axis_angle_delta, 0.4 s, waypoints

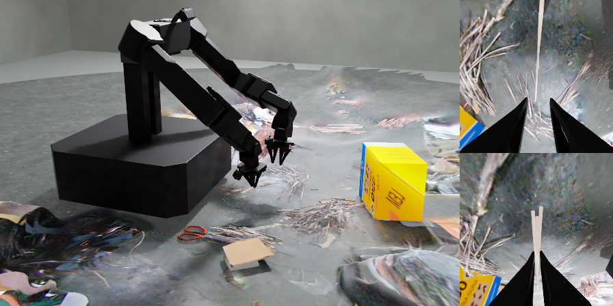R 391 -51 119, 6 15 -99, -94 34 0, 9. L 442 108 166, -6 -23 -97, -96 29 -1, 36. Camera 901 -1732 893, -32 88 -34, 94 34 0

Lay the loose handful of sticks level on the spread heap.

right position: 0.0 0.0 0.0; gripper: 0.0
left position: 0.0 -1.6 -5.5; rotation: 0.59 0.15 -0.79 3.3; gripper: 3.5
